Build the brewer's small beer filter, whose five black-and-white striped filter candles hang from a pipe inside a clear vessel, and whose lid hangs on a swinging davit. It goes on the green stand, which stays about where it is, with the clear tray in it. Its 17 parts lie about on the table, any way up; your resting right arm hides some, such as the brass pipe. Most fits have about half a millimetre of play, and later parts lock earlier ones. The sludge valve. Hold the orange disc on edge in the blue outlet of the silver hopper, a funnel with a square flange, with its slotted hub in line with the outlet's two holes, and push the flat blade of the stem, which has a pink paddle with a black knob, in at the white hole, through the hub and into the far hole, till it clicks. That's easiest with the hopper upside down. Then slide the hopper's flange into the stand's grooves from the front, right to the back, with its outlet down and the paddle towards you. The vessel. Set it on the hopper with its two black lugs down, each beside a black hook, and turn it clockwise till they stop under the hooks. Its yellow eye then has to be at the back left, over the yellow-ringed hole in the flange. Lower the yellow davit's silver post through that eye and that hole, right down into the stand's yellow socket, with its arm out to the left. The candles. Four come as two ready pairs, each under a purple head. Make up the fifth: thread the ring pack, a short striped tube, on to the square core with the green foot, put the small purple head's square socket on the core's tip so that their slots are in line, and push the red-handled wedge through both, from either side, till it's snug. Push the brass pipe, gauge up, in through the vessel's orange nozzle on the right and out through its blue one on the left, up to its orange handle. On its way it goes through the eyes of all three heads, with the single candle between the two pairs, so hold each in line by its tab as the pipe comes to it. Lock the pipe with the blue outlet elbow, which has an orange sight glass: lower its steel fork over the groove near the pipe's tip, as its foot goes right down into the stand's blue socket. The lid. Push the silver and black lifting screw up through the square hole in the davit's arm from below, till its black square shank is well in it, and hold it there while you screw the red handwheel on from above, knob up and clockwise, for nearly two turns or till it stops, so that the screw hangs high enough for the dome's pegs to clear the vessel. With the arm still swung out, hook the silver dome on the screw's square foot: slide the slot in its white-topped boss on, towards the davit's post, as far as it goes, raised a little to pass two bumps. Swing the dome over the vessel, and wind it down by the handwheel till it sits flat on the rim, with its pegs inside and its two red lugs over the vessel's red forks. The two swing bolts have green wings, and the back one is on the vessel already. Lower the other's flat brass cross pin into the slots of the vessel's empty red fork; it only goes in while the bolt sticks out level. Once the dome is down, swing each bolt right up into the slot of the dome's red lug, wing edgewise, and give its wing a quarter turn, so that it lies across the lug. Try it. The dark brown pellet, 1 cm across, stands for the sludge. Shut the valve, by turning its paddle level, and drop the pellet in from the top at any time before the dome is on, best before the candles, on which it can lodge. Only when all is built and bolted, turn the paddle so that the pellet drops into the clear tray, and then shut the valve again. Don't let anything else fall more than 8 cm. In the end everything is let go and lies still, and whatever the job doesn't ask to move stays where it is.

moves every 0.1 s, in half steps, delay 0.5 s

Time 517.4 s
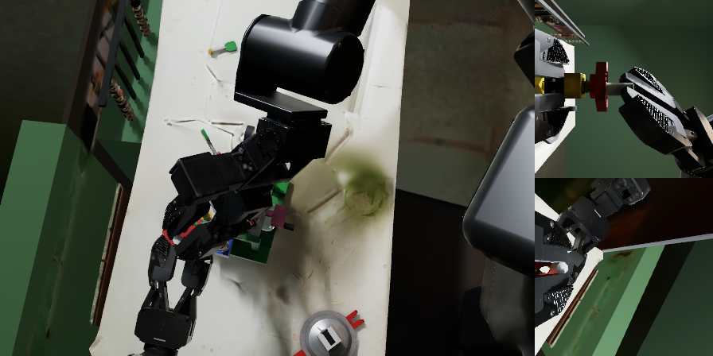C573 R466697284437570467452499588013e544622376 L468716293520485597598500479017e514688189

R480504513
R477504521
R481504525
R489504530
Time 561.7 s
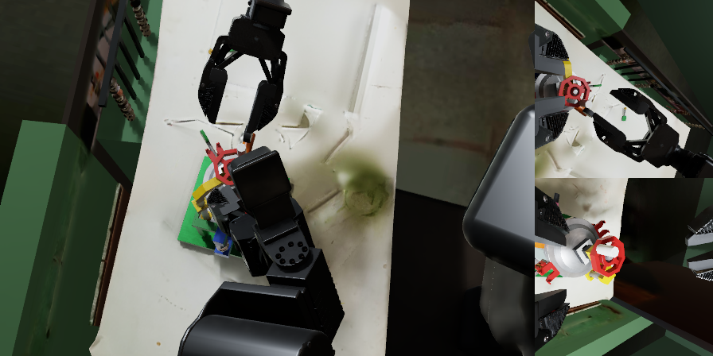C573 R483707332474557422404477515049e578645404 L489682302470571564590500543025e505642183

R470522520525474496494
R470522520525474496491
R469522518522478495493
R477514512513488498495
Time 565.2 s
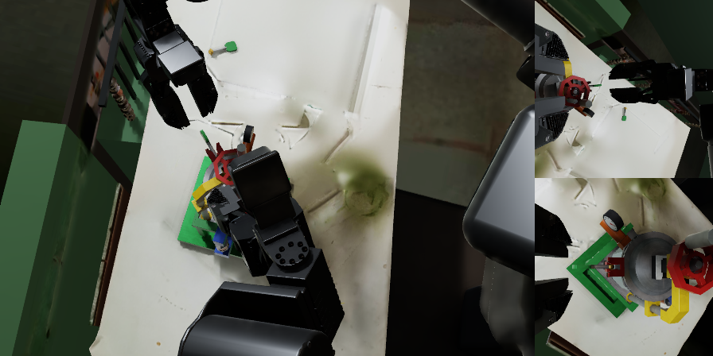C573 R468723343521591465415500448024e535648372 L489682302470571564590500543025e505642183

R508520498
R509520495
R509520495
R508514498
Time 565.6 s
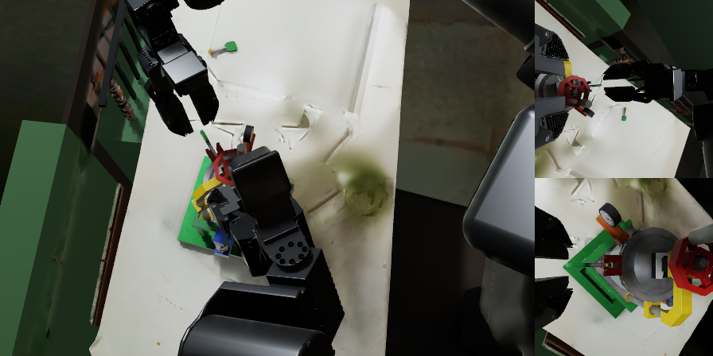C573 R468726341520591465415499448019e535648372 L489682302470571564590500543025e505642183

R505510502
R503506501
R503506501
R503504501
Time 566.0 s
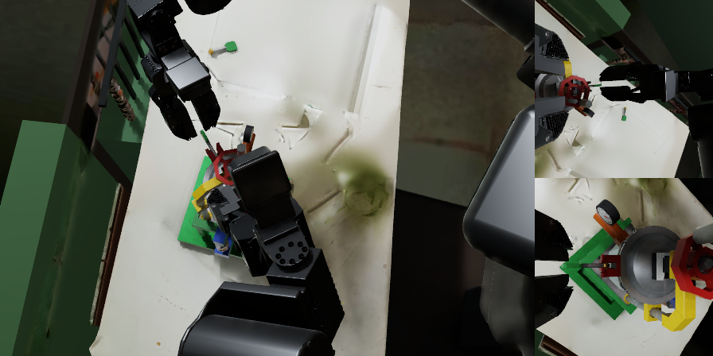C573 R469729340520591465414499448015e536649373 L489682302470571564590500543025e505642183

R503504501
R503504501
R503504501
R503504501
R503504501
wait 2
R500500500502500499495
R500500500502500499495
R500500500500500500495
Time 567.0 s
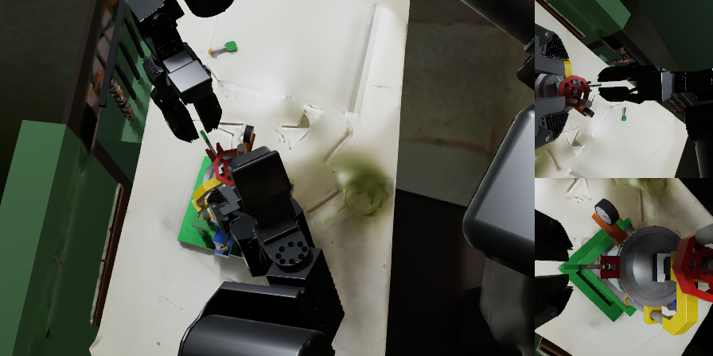C573 R470730339520591465415499448015e536650373 L489682302470571564590500543025e505642183

R499498503500500500495
R499498503500500500495
R500500500500500500495
R502500499500500500495
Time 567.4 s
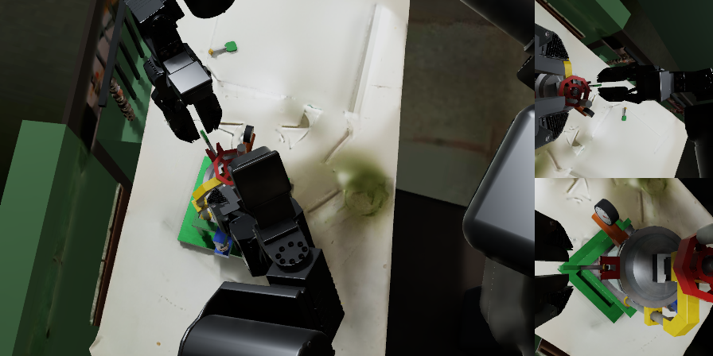C573 R470731339521591465415500448013e536650373 L489682302470571564590500543025e505642183

R500500500500500500495
R499500498500500500496
R499500498500500500509
hold
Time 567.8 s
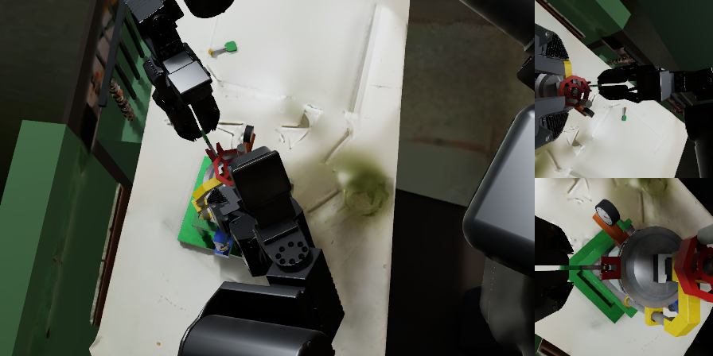C573 R470731340521591465415500448005e535650372 L489682302470571564590500543025e505642183

hold
hold
R502496499506500504500
R504494498513500509500
R505486493510500506500
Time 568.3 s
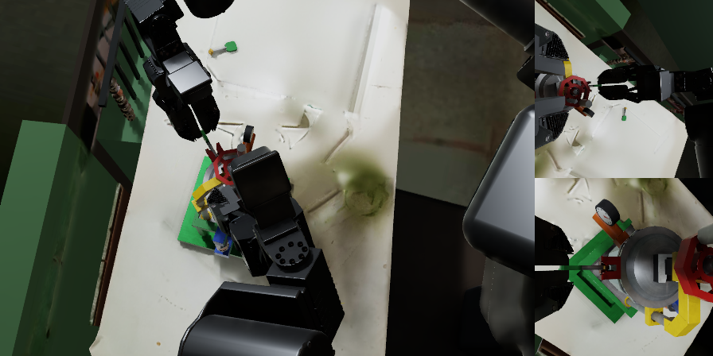C573 R470731340521591465414500448005e535650372 L489682302470571564590500543025e505642183

R508480489
R507478487497500499500
R509478487492500497500
R509480487492500497500
R508480485495498498500
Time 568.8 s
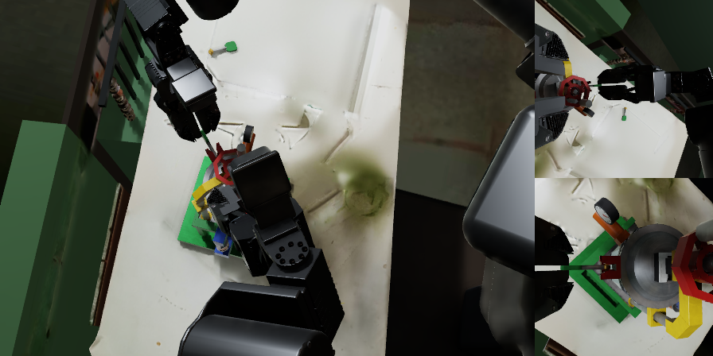C573 R470731340518594470414500449006e537646374 L489682302470571564590500543025e505642183

R509480482495498498500
R510480479494500496500
R511482481494500496500
R511484481495498498500
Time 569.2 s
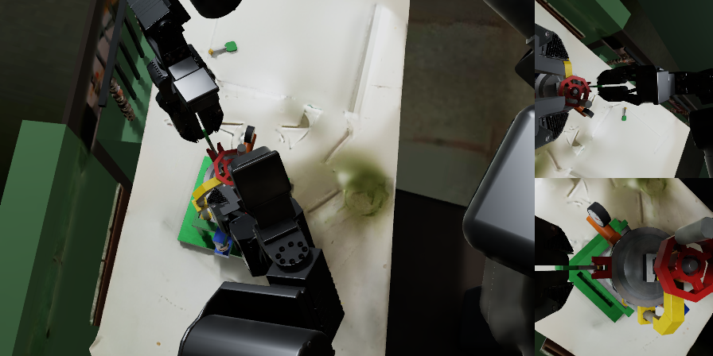C573 R472727338518593469414500450005e538643376 L489682302470571564590500543025e505642183

R511484481495500498500
R511486481494500496500
R511488481494500496500
R510490479495500498500
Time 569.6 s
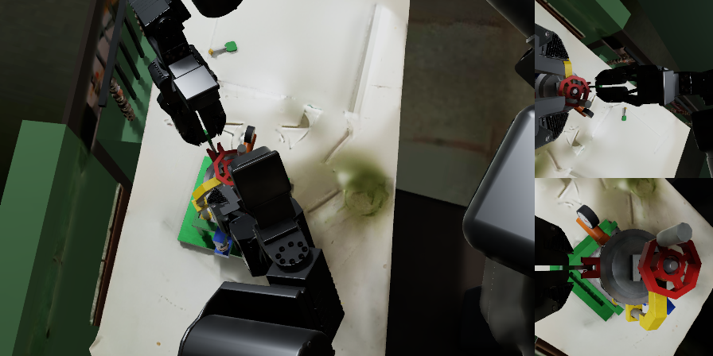C573 R473725335520592465414500450005e539642376 L489682302470571564590500543025e505642183

R511490478495500498500
R511492478494500496500
R511494481495500498500
R509494482495498498500
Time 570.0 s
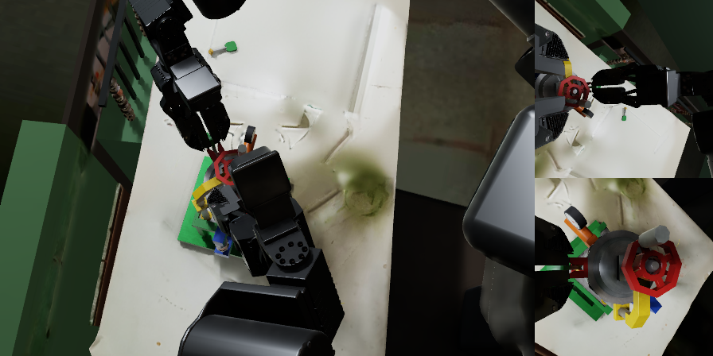C573 R475723332522590463413500450006e539641377 L489682302470571564590500543025e505642183

R508494485
R508496485495500498500
R509496482495500498500
R508498485495500498500
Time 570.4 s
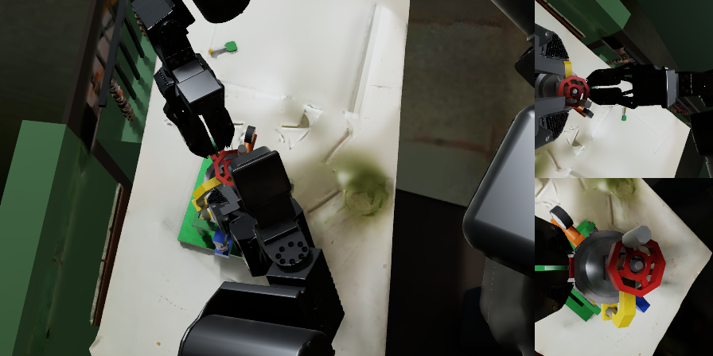C573 R477722328524588459413500451006e540641378 L489682302470571564590500543025e505642183

R505496488
R504496494
R502496495
R502496495
